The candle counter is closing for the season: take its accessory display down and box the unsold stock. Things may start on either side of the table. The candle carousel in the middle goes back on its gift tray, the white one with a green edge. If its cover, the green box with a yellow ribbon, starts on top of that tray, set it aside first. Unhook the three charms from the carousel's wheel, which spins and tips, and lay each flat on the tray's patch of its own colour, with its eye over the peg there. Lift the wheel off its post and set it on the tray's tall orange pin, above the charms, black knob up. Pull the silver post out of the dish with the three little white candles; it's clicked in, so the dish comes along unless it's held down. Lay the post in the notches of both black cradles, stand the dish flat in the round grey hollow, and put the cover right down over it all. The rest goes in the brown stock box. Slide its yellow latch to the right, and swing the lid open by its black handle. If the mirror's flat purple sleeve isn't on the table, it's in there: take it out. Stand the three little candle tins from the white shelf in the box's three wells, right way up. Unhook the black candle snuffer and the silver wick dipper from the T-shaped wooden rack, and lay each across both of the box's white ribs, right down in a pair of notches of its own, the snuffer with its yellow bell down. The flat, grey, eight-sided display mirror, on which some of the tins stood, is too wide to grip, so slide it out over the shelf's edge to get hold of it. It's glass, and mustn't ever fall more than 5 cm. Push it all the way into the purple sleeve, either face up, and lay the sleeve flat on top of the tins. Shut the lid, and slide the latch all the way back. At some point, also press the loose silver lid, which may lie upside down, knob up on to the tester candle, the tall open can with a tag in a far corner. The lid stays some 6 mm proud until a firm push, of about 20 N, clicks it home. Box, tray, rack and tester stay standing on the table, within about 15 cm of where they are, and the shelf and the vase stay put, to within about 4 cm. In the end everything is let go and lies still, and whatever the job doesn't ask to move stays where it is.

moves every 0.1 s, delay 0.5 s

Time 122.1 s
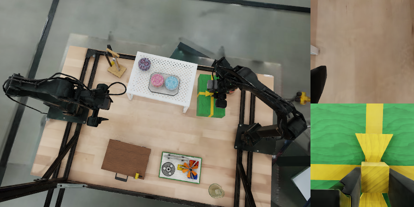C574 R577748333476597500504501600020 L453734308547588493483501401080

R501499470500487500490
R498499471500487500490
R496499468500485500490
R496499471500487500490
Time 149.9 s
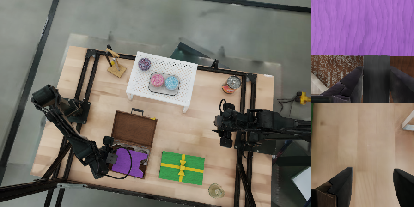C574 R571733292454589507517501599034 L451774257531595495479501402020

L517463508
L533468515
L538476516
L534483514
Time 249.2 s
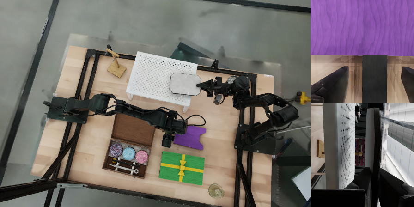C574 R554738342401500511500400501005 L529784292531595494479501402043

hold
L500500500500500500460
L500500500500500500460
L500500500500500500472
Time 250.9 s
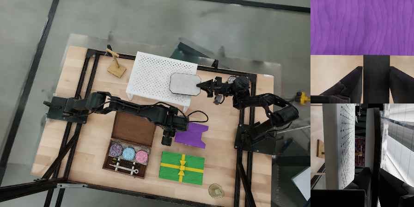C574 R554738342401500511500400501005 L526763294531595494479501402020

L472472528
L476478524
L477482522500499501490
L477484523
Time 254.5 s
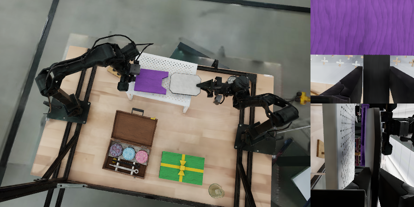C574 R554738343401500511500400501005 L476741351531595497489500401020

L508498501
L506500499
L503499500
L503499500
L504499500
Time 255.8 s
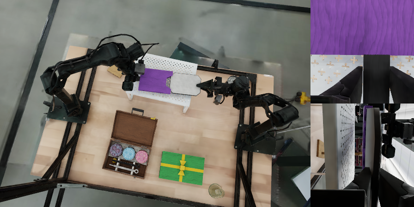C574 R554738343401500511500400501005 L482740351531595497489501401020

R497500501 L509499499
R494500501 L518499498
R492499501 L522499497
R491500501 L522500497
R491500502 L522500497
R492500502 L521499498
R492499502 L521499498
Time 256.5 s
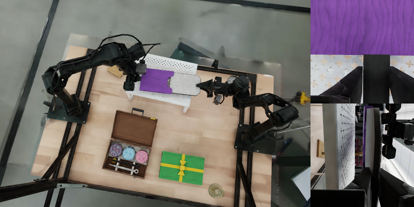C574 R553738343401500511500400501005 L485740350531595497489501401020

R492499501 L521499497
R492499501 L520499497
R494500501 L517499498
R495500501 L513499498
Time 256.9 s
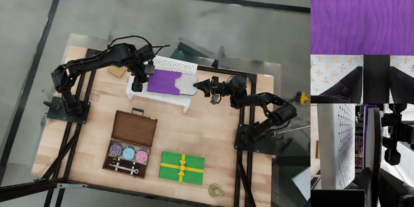C574 R550738343401500511500400502005 L494740349531595497489501401020

R497500501 L507499499
R497499500 L506500499500500499490
R497499500 L507499499
R497500501 L507500500
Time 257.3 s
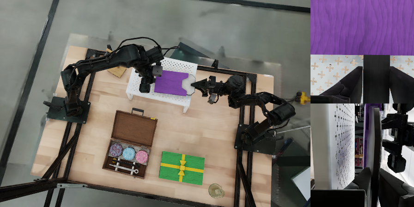C574 R547738343401500511500400502005 L502740348531595497489501401020

R497499501 L506499500
R497500500 L505500499
L505500499
R498500501 L505500499
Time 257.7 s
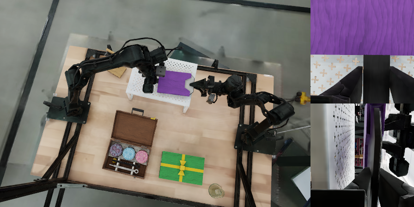C574 R546738343401500511500400502005 L505740348531595497489501401020

L503499499
L501500499
hold
hold
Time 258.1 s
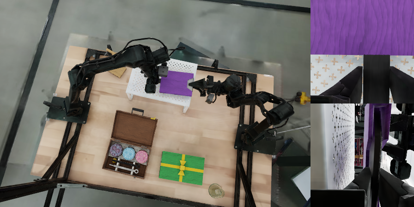C574 R545738344401500511500400502005 L508740348532595497489501401020

hold
hold
hold
hold
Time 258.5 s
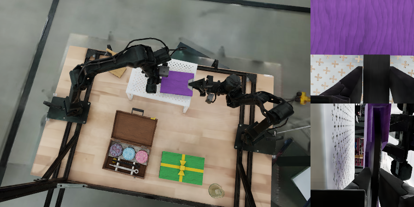C574 R545738344401500511500400502005 L508740348531595497489501401020

hold
hold
R499500500500500500514
R499500499500500500513
R500500500500500500511
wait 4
R515501497499501500500
R529501494
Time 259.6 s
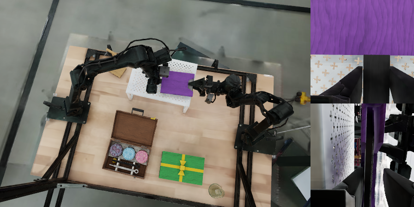C574 R544738344401500511500400502017 L508741348531595497489501401020

R528502495498501499500
R517499490493503497500 L487497494500500495490
R511497484487507495500 L474494488499500490490
R507498488490506496500 L479495490499500491490
R505498491491505497500 L484500484499501496490
R504496489490505497500 L483504474
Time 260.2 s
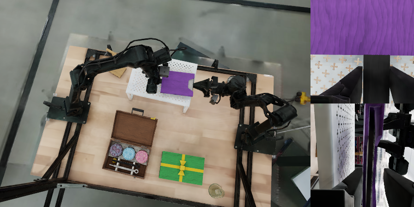C574 R551738343401500512500400502017 L508740348531595497489501401020

R504498488488506496500 L481505469
R504498488488507496500 L481506470500501500490
R504497487489507496500 L481507471
R504498487489506496500 L481507471
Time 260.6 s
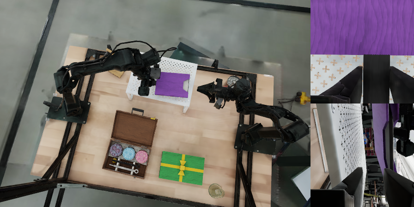C574 R556736338402508518495401515017 L500738343541591496489501401020

R504498487488506496500 L482508471500501500490
R504498488488506496500 L482510471
R504498488489507496500 L482512471500501500490
R504498488489507496500 L482512471
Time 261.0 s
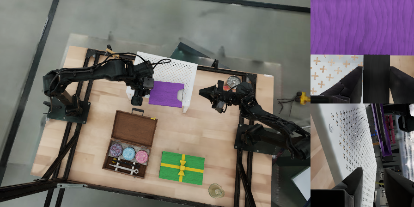C574 R557736333405518526491406532017 L493740330541591495487501401020

R503497487488506496500 L482513471500501500490
R504498488488506496500 L483514473
R504499487488506496500 L483514472500501500490
R504499487489507496500 L482515472
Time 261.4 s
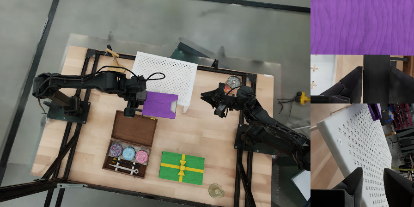C574 R559735328408527529488411545017 L487743319541591495486501401020

R504498488489507496500 L483515473500501501490
R504499488489506496500 L483514473
R504498487488506496500 L483513472500501500490
R504499487488506496500 L482513472
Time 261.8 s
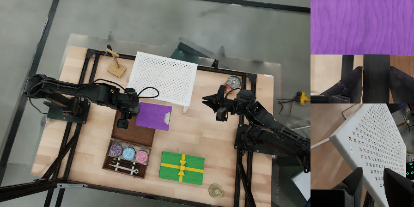C574 R561735323414539532487422561017 L479748306541591494484501401020

R504499488488507495500 L482512472
R504499488489507495500 L482511471500501500490
R504499487489506496500 L483511471
R504500488488506496540 L482509471
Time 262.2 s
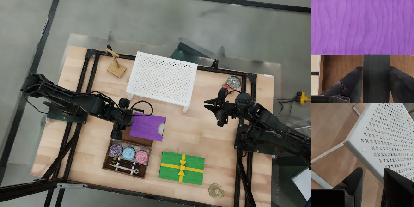C574 R562734318419549533488431571017 L472753296540591494483501402020

R504500487488506496540 L482508470501501500490
R504500487489507496540 L482507470
R504500487489507496531 L482508471500501500490
R504499487488507495519 L482508470500501501490
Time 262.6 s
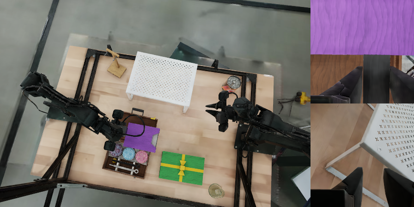C574 R564734313426559532490444582017 L465758284541591493481501402020

R504500488488506495508 L483508472
R504500485487507495500 L490515482501501505490
R504501485487507495500 L495522492501501509490
R503500488490506497500 L498520497501500508490
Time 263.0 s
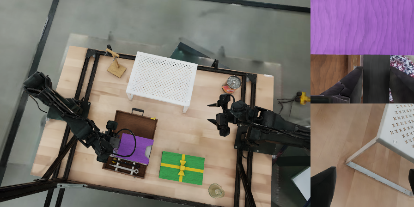C574 R566733307434569528496459591072 L457761270540591493479502402020

R504501488490506496500 L499509498501500504490
R504500487489506496500 L500502499
R503500487489506496500
R501500493494503498500
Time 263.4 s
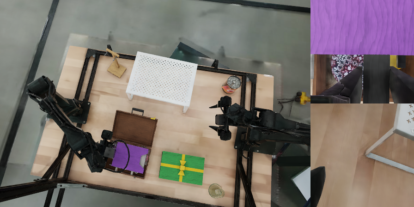C574 R568733301442578522503475597079 L452767263534594494479501402020

R501500494495503498500
R502500495494503498500
R502500493494503498500
R502501494495503498500
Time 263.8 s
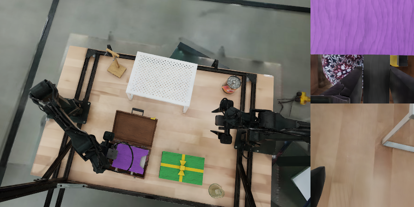C574 R569733297448584515510488599079 L452769262531595494478501402020

R501500495496502498500
R501500496496503498500
R501499495496502499500
R501500496497502499500
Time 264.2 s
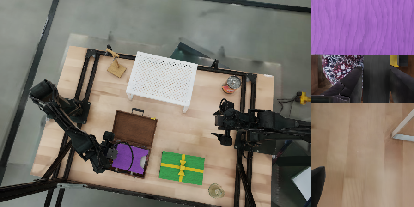C574 R570733294451586511513495599079 L452769262531595494478501402020

hold
hold
hold
hold
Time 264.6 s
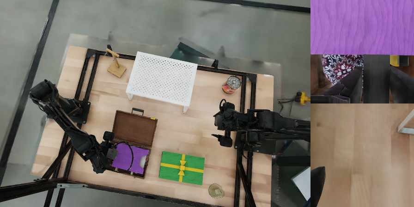C574 R571733292453588508516499599079 L452769262531595494478501402020

hold
L500503500
L500506499
L501507499
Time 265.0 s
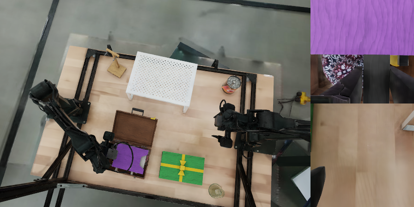C574 R571733292454588507517500599079 L452769262530595494478501402020

L501505500
L500505501
L500505500
L500505500
L500505500
L500503501499500500514
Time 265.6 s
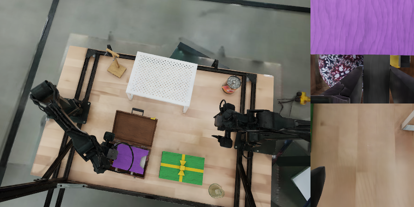C574 R571733292454589507517501599079 L452771262530595494478501402020

L500501501499500500513
L500501500500500500511
hold
hold
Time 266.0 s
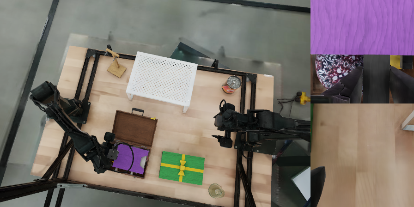C574 R571733292454589507517501599079 L452773262530595494478501402020

hold
hold
hold
hold
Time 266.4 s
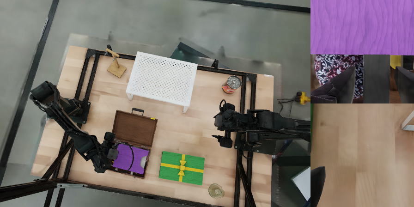C574 R571733292454589507517501599079 L452774262531595493478500402032

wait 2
L500483502
L501466504
L509462518503500497500
L517469532505500495500
L520478536505500495500
L518484533505500495500
L516487530505501496500
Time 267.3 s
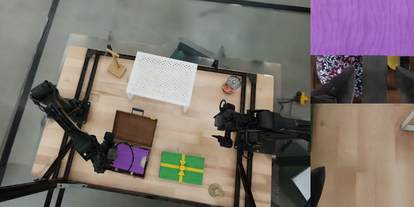C574 R571733292454589507517501599079 L452767262531595494479501402032

L516489531505501496500
L516491532505501496500
L516492532505500495500
L517493532505500495500
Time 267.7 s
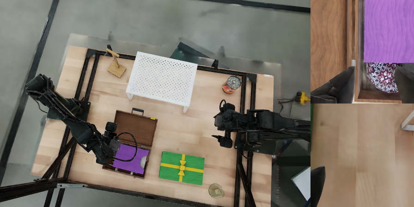C574 R571733292454589507517501599079 L459758275536593500479508403032

L517495533505500496500
L518495532505501496500
L518497532505501495500
L518499533505500495500
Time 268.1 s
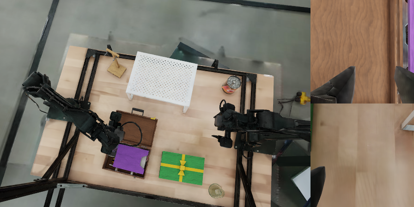C574 R571733292454589507517501599079 L465754288542591506478516404032

L517500532504500496500
L510500519503501497500
L509504514502500498500
L511508513502500498500
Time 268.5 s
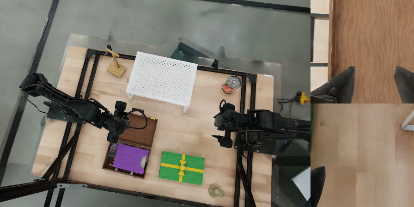C574 R571733292454589507517501599079 L472752301547588511478524405032

L512508516
L510506512502501498500
L505503506
L504505502
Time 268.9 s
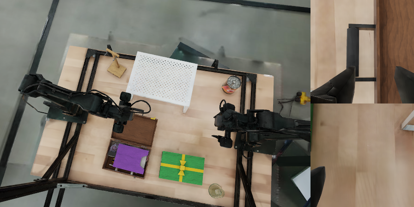C574 R571733292454589507517501599079 L477753310551585515479529406032

L504507502
L505508501
L504505501
L503504501
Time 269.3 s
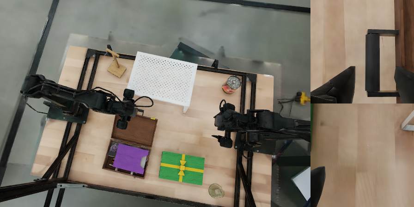C574 R571733292454589507517501599079 L481755315553583517479531407032

L503504501
L503505501
L503504501
L502503501
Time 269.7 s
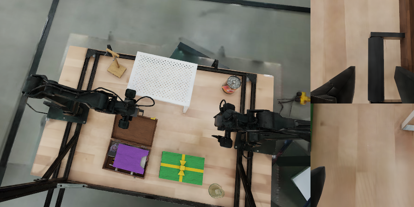C574 R571733292454589507517501599079 L482758316553583517480532407032

L500502500
hold
hold
hold
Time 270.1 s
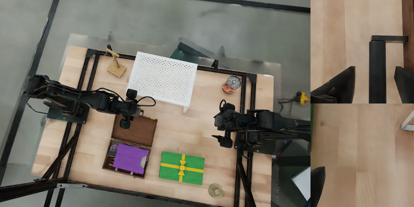C574 R571733292454589507517501599079 L484759317553583517480532407032

L500500500500500500476
L500501500500500500476
L500500500500500500486
L500500500500500500495
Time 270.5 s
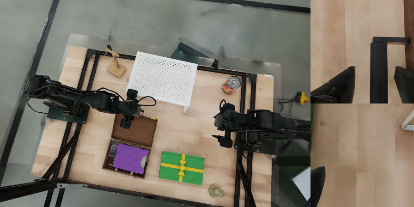C574 R571733292454589507517501599079 L484760317553583517480532407032

L501499500500500500495
L500500500500500500495
L497479488498500500490
L493459476495500501490
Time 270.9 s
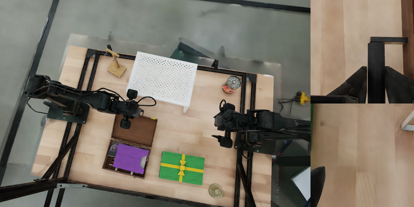C574 R571733292454589507517501599079 L484760317553583517480531407013

L492449466491500502490
L490455462489500503490
L489462455488501503490
L488467451488501503490
L489478455490500503490
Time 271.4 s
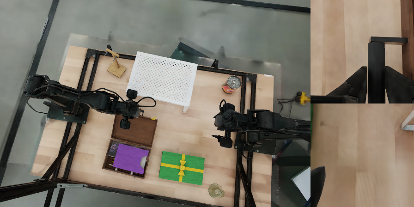C574 R571733292454589507517501599079 L483752313552584516480530407013

L490486461491500502490
L491491464493500502490
L494495475495500502490
L494498475497500501490
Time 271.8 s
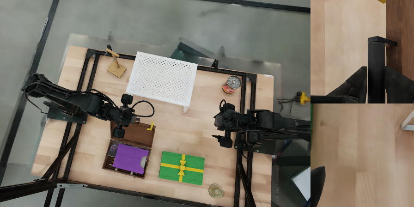C574 R571733292454589507517501599079 L479736296550587503479515403013

L493500470498500501490
L491500463497501501490
L494501476
L494505477
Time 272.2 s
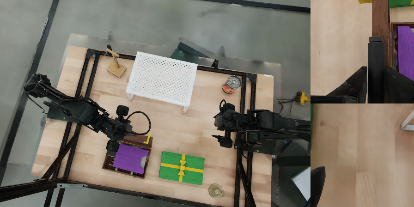C574 R571733292454589507517501599079 L476731283548588494479505402013

L493509470
L491511463
L495508477
L495511479
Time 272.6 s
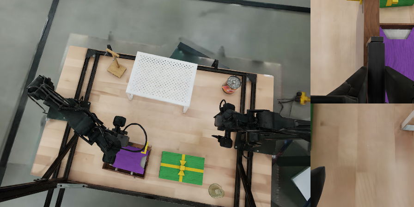C574 R571733292454589507517501599079 L473731270547588490479501402013

L494516474
L492520467
L496514479
L496517482500500501490
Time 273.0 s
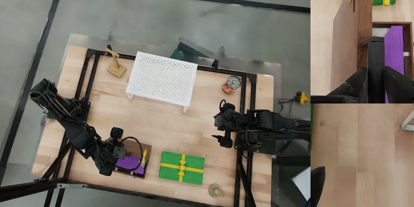C574 R571733292454589507517501599079 L471734258547588491479501402013

L495523479
L494528475
L496519483
L497522487
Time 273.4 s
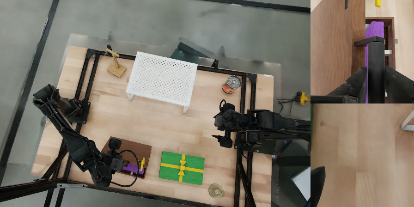C574 R571733292454589507517501599079 L469740248547588491478502402013

L497527485
L496533483
L498523489
L498520493
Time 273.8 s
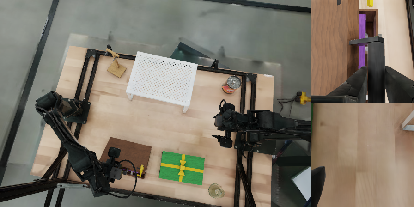C574 R571733292454589507517501599079 L467748241547588490478501402013

L499520494
L499520495
L499516496
L499513497
